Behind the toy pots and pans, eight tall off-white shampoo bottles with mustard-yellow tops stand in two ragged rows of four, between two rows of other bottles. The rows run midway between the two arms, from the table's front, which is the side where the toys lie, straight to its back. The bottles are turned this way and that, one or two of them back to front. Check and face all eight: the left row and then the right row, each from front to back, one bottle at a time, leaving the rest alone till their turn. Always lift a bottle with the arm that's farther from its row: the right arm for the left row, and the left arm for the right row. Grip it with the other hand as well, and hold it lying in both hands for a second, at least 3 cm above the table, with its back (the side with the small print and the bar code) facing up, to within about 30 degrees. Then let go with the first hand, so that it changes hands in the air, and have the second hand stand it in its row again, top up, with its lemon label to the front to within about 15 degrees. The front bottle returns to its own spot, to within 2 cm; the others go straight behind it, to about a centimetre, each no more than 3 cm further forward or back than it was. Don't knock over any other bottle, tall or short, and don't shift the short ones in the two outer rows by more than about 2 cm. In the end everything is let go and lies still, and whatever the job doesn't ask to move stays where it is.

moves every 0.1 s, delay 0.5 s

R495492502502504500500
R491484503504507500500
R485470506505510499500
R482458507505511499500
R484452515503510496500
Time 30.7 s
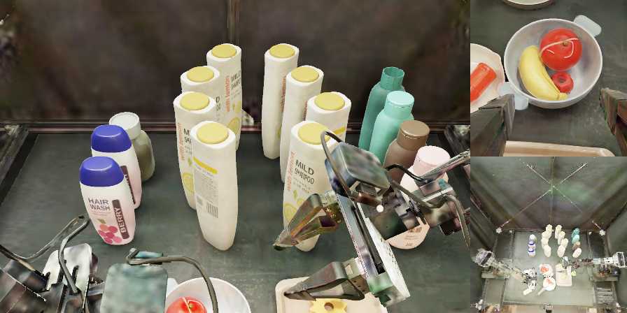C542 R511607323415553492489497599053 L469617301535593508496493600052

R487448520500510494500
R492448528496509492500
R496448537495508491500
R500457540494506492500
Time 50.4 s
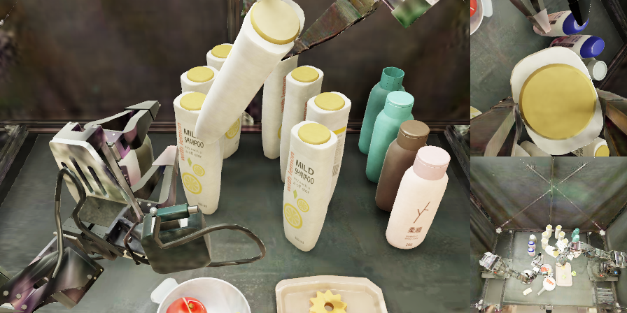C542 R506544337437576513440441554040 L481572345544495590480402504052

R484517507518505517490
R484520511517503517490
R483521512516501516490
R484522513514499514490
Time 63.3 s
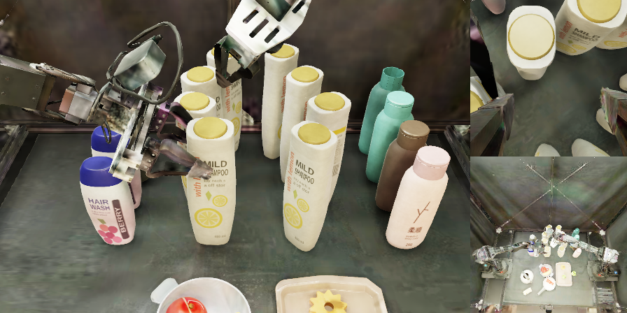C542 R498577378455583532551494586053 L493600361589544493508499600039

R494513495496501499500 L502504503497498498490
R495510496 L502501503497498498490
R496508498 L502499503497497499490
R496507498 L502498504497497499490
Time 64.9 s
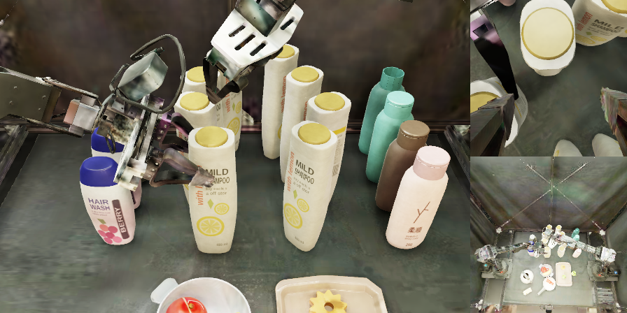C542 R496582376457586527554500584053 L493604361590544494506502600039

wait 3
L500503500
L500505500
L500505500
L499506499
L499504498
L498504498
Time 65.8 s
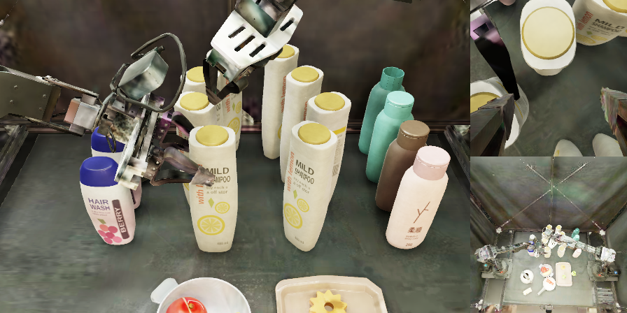C542 R496582376457586527554500584053 L493603361590543494506502600039

L498504498499501500514
L498502498499501500508
L495502499499501501506
L492502500
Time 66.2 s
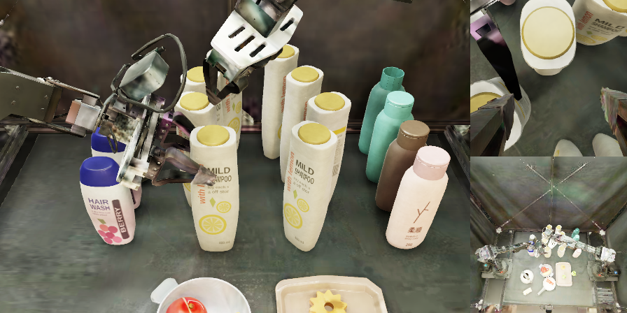C542 R496582376457586527554500584053 L493603362590543495505501600039

L488497501
L483494500
R492511505 L478488501
R482523510500502500500 L475484501
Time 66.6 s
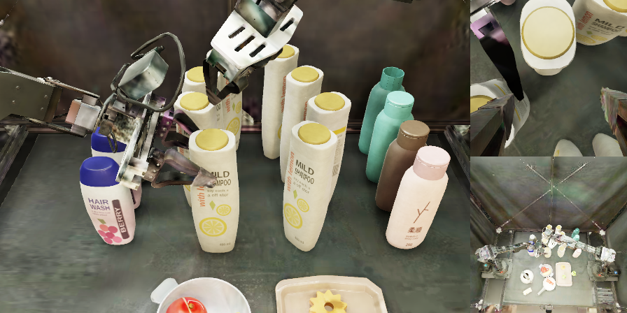C542 R496582376457586527554500584053 L494603361590542493506502600047

R485519508 L482490501
R484514509 L480498495501500504505
R482512511501503501500 L476504488499502506505
R482513511 L476501488501502507500
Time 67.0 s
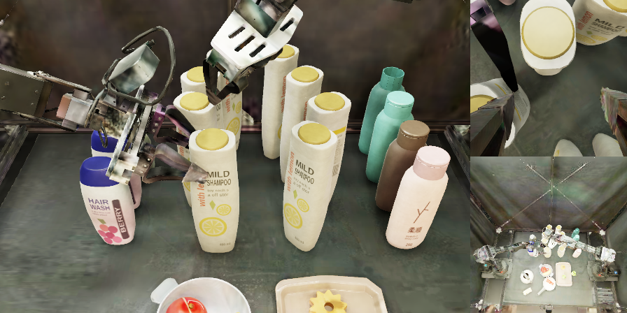C542 R495583376457586527554500584053 L489600362590542493506502600047

R484511509 L480499490503502507500
R487505508 L484497493506501507500
R489502507 L486496494508501506500
R493498505 L489494495510501506500
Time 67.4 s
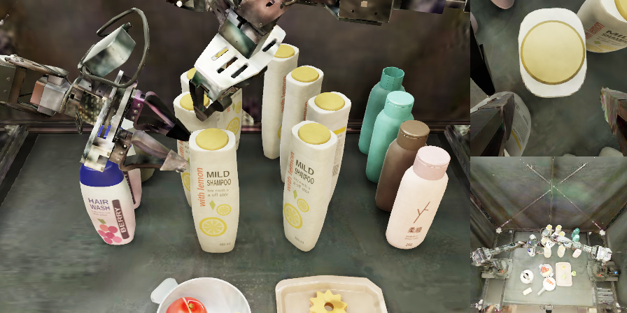C542 R490592379459587527556500583053 L483596360590544492507503600050

R495495504 L491493495510501506500
R497494503 L493491497512500505500
R497493503 L495489499513500504500
R498493503 L496488501514500504500
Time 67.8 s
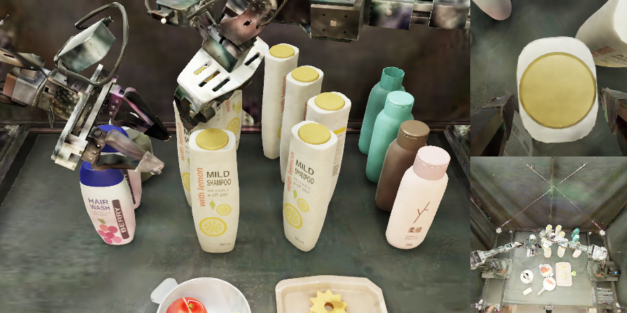C542 R486597381460587528557500582053 L477593358587550494508499600051

R498493503 L497488502514499504500
R499494502501500502460 L498488503515499503500
R500496502500500501460 L500487503516500503500
R501498502500500501461 L500487503516500502500
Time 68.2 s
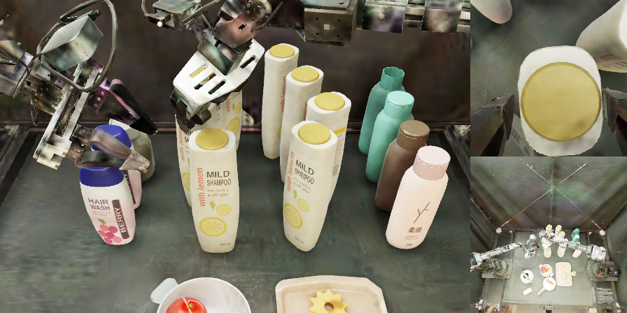C542 R485598381460587528557500582053 L474589357583555500509488599051

R500498501500500501464 L501486504516499502500
R501498501500500500464 L502486505516499502500
R501498501500500500464 L503486505516500502500
R501493501 L503487506516500501500
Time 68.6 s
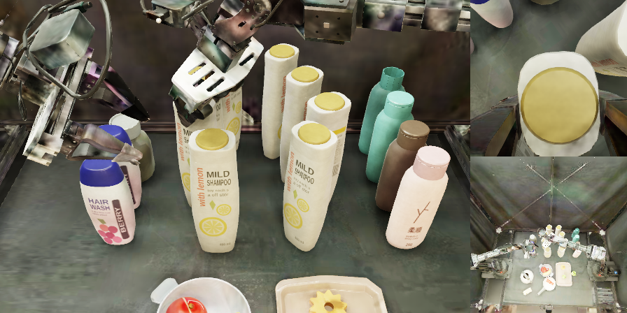C542 R485597382459587528557500582038 L472585357581558509508473596051

R502488501 L504486505516500501500
R501476500 L505486505516500501500
R500465500 L506486504517500501500
R505459496502498502490 L506488504515500501500
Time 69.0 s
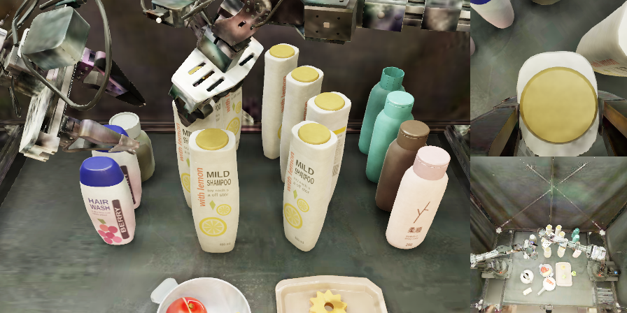C542 R485597382459587528557500582038 L472582358579559519508460591051

R510457492502495502490 L506489502513501500500
R514452489502494502490 L506492502511501501500
R511457491502496503490 L506494501508501500500
R513458493505495503490 L506495501508501500500
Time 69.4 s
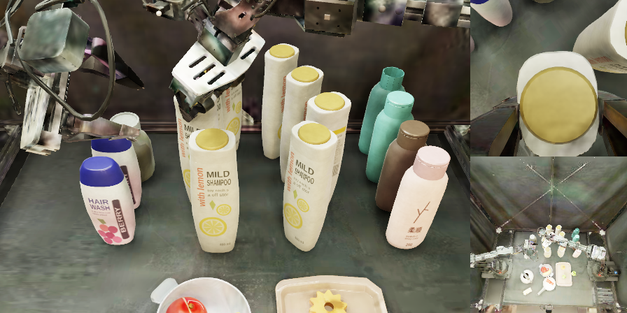C542 R485593382460587528557500582038 L472577360577556530508445583051

R514456493508492503490 L507495501509500500500
R517450491510491502490 L508495500510500501500
R513461492507493502490 L507496499508501501500
R513462489509493502490 L507497500508501501500
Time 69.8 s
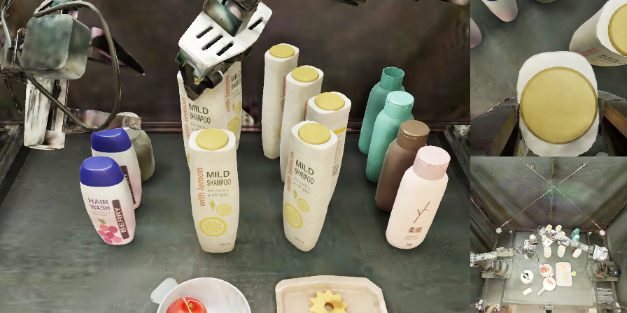C542 R488583380459587527553499585038 L473574361576553538508435575051

R515460486512492502490 L508496501509500500500
R517456483514492501490 L509496500510500500500
R518460479515491500490 L509495499512500501500
R518463478517491499490 L509495500513500501500
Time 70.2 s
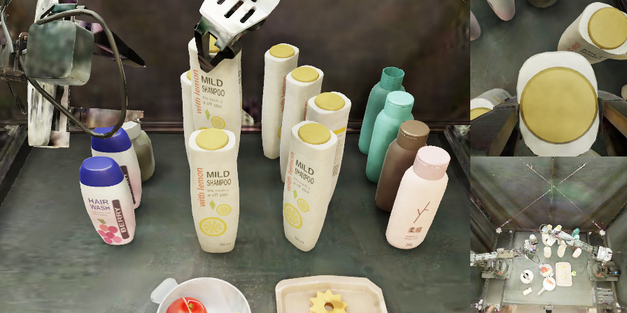C542 R493571379457585530546493588038 L473572362575550543507428569051

R515471482514493499490 L509496499511501501500
R513473481516493499490 L509496499512500500500
R513475481519493499490 L509496500513499500500
R509477481522491500490 L510496499515500501500
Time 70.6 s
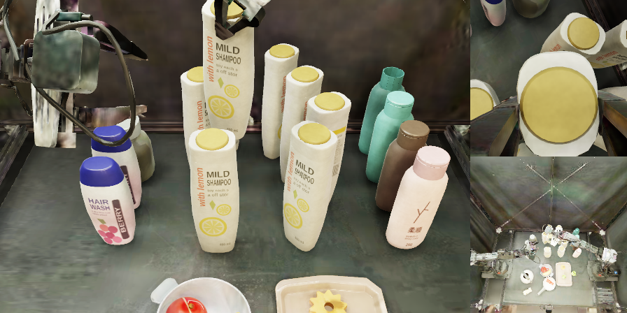C542 R498558376453580537539481590038 L474570363574545549506422562051

R504481482523491500490 L509498499516500501500
R498490487524491500490 L508500499515499501500
R495496490524492500490 L508500498515499501500
R491504493524492501490 L508501498514500501500
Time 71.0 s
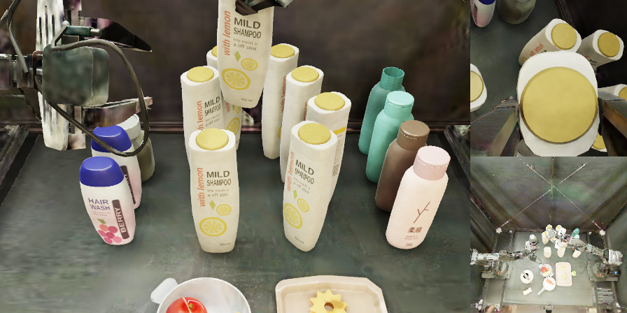C542 R504547370450571549531461587038 L476568364573537558505413550051

R488509494524492501490 L508502498513500502500
R486516495524491501490 L506503497511500502500
R485519495524491501490 L506504497509500501500
R484524495524490500490 L505504497506501501500
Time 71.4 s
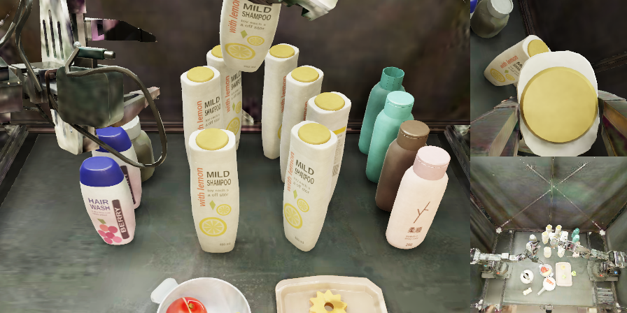C542 R504543366445558560523442578038 L478565365572528564503407537051

R485526495524490499490 L504504496503502501500
R489519495517492499490 L503505496
R491519495515493497490 L503506496
R490520496514493497490 L503505496
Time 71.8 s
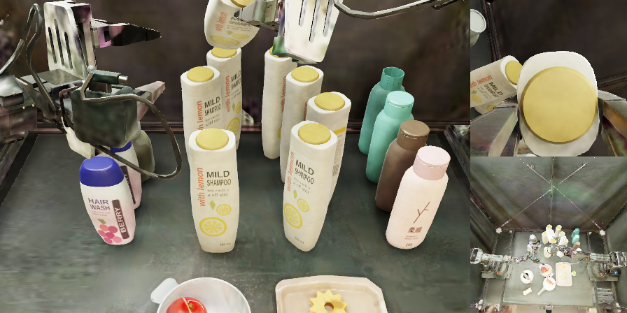C542 R500548366438538569518421559037 L479564366570518569503403523051

R490522496514494497490 L503504496
R492520497512495497490 L502503497
R494518499511496496490 L501502499
R495516499510496496490
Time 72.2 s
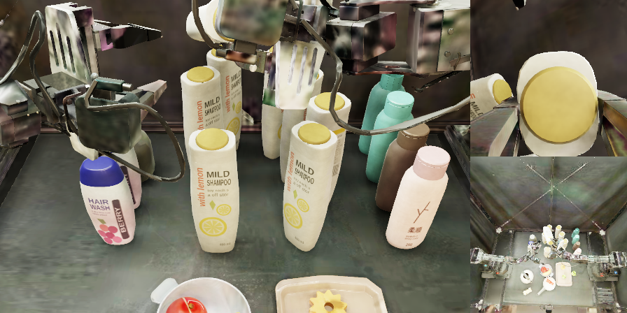C542 R497554366432524569515412545037 L479564366570517569503402521051

R496515500509496496490
R496514501509497496490
R496514501508497497490
R496514500508497497490
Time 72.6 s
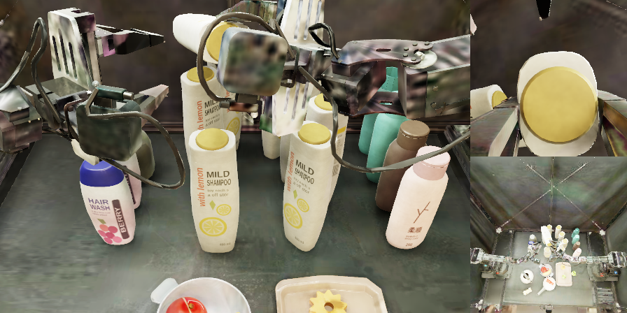C542 R494559364427515566510406533037 L480565365571517568504402520051

R497512501506498497490
R498508501504500498490
R499507501
R500506501
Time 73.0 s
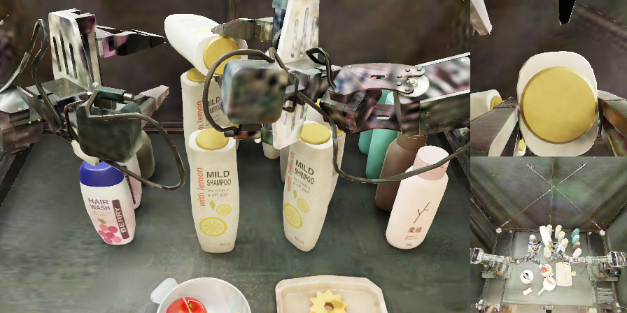C542 R493562364424511564507404525037 L480565365571517568504402520051

R500506501
R500506501
R500504500
R500503499
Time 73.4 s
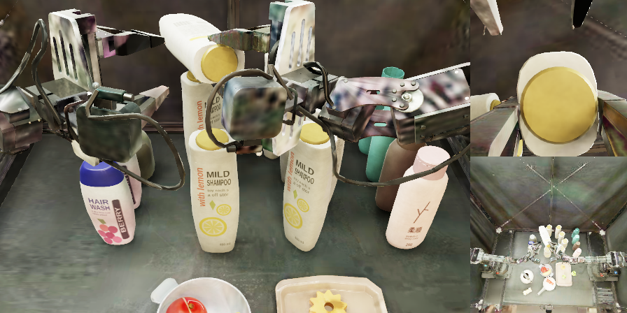C542 R493563364423510563505403522037 L480565365571517568504402520051

hold
R499501498
hold
hold
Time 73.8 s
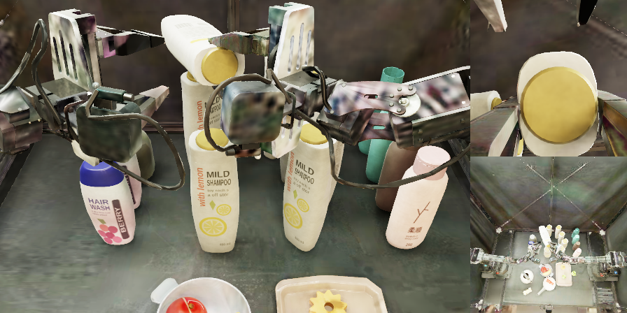C542 R493565364423510564505402521037 L480565365571517568504402520051

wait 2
L509501505
L517502510499501499500
L515500511
L514497511498500498500
L515497509
L515497509498501498500
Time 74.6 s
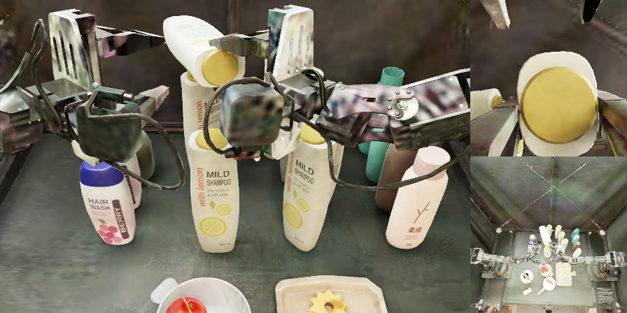C542 R493565365424510564505402520037 L481566365571518568505402520051

L509497507
L507495506
L508496506
L508497507
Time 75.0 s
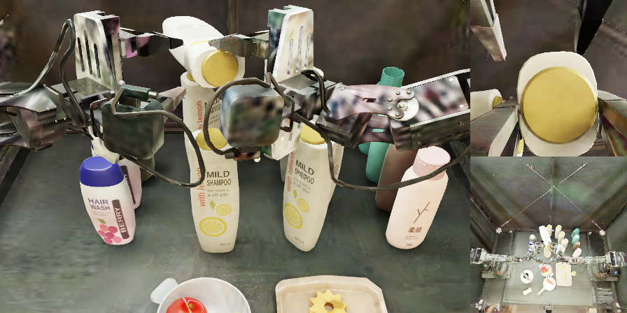C542 R493565364424510564505402520037 L486568368572519567505403522051

L508498506
L507497506
L508497506
L506496504
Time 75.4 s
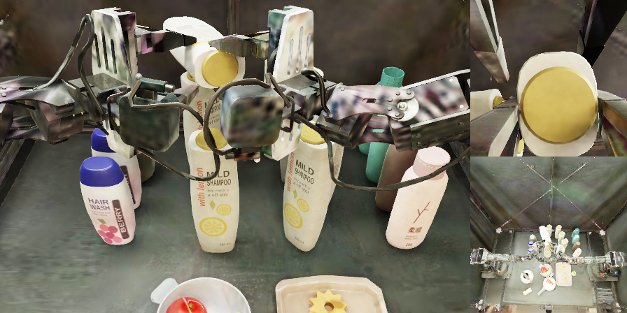C542 R493565364424510564504402520037 L489568370572519566504403523051

L503497503
L501495502
L501496502
L501495501
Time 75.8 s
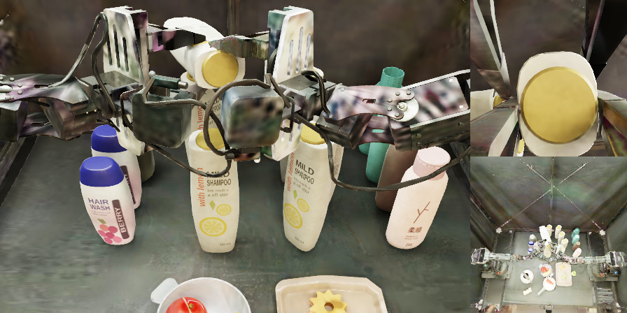C542 R493565364424510564504402520037 L492568371573519566504403523051

L501495501
L500497502
L499498502500499499460
L500498501500499500460
R500498501 L499500500500500500461
L500500500500500500461
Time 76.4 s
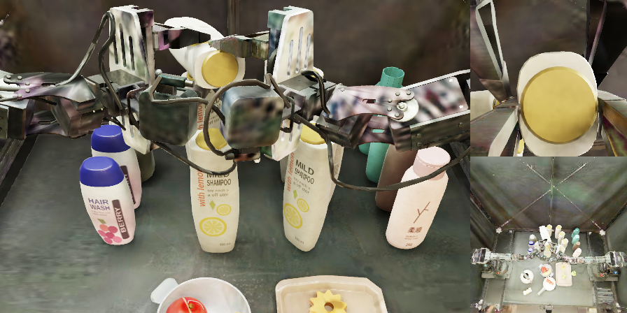C542 R493565364424510564504402520037 L492568372573519566504403523051

L500500500500500500461
hold
hold
hold
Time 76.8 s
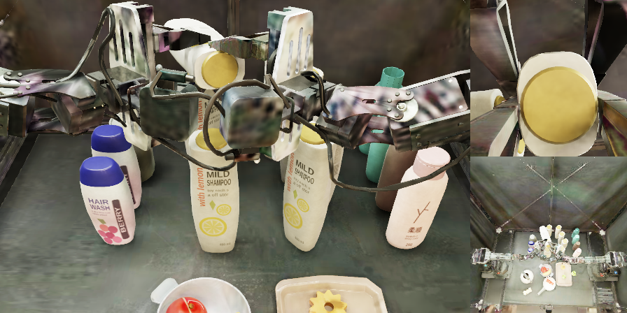C542 R493566364424510564504402521037 L492567372572518567503403523039

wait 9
R500499500500500500516
R500500500500500500516
R500499500500500500514
R501504500
R501504500
R501505501
R501504500
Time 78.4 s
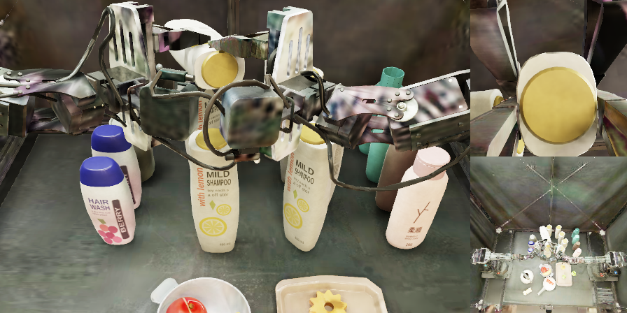C542 R492564364423509564504402519050 L492568372572519567503403525039

R504506500
R507508500
R516508501 L496501499499499501490
R524508502 L492503497497498502490
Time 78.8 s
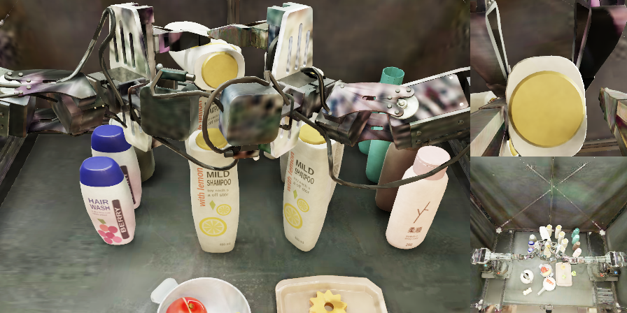C542 R492564364423509564505402519052 L492568372572519567503403524039

R533504498 L488498496493498502490
R539504494 L485490494489499501490
R529505494 L489488494491500499490
R521507495496501496500 L491481494488501497490
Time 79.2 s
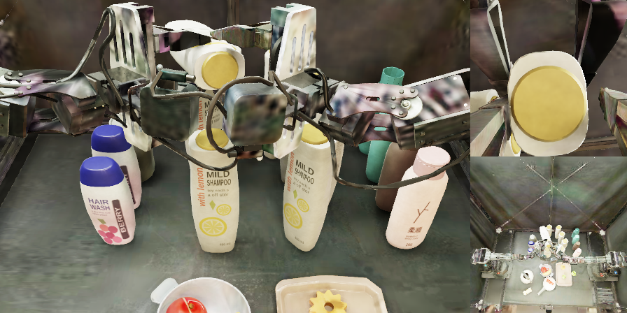C542 R494565364423509563505402520052 L492568372572519567504403524039

R518509496491503493500 L489476493485502498490
R514510500485504491500 L486470493481503496490
R508511503482505490500 L485469493479503495490
R500509509480505491500 L487471493477504492490
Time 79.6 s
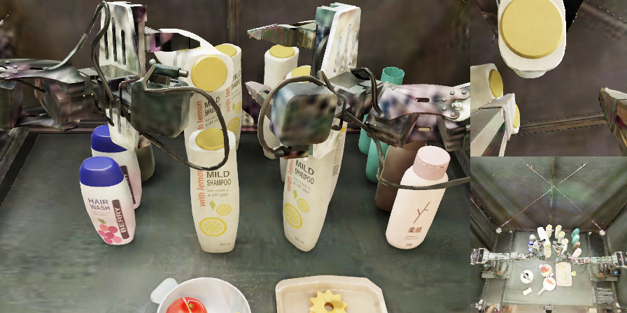C542 R506563363424508564506402520052 L488568372569528566508405532039

R496509515478506492500 L489472491477505491490
R490511521477507492500 L491474491477505490490
R486514524477507492500 L492474490477505489490
R483514526476506492500 L495476491477505488490
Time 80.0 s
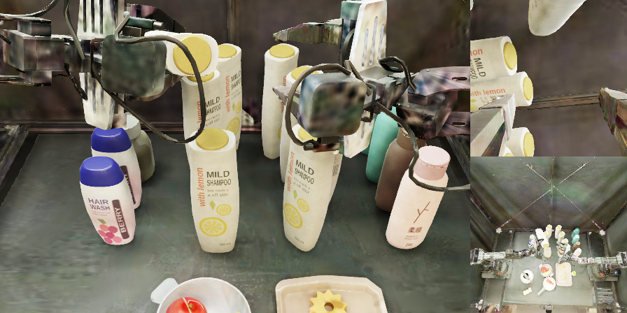C542 R511565363427521565499404530052 L484563370570538560510411545039

R482514528476505492500 L496477492477505488490
R481513532476503493500 L497482494478504488490
R480512534476501494500 L498484496478504487490
R481512536475500495500 L501488498478504487490
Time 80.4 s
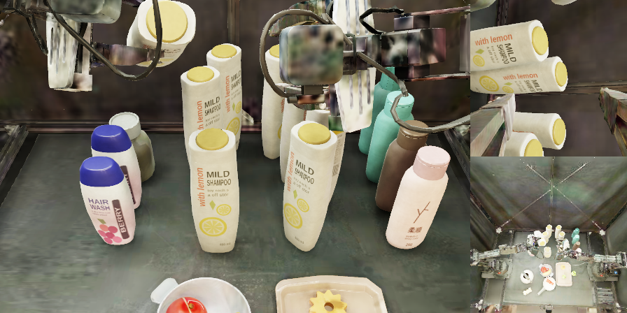C542 R509567368436547561491416554052 L479556368575549544508427568039

R481511536475499496500 L503492501478504487490
R483512535475497497500 L506500505478503487490
R484513534475496498500 L508511509478503489490
R487514531476495498500 L512522513479502492490
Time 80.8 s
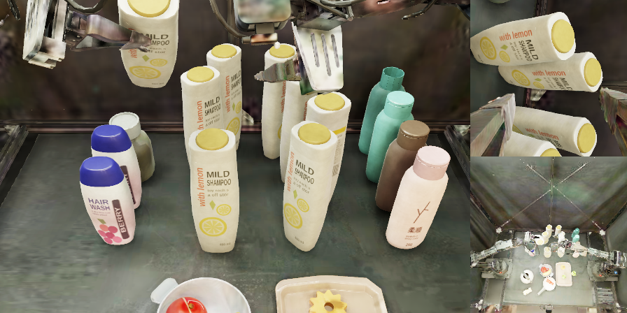C542 R504570378444568548485435574052 L477554367582551527507445583039

R490515529476495499500 L514527515480501493490
R493515523478495499500 L516532514481500494490
R495513518481496500500 L517534513482500496490
R497510513485497501500 L515527510485499497490
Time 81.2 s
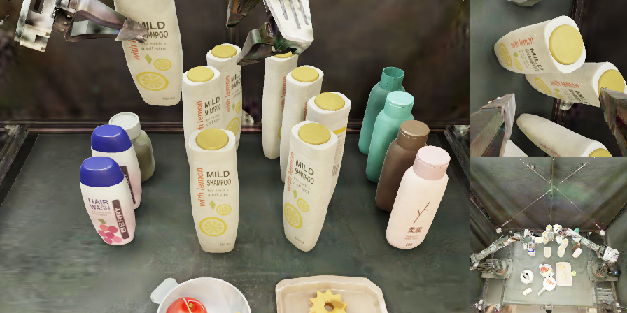C542 R498573390447581524479460589052 L478554368588545512506463593039

R498508509488497501500 L517528509487499498490
R498508507490497501500 L519530510488498498490
R499508507490497501500 L521533511487498498490
R500505505493498501500 L515522509490497498490
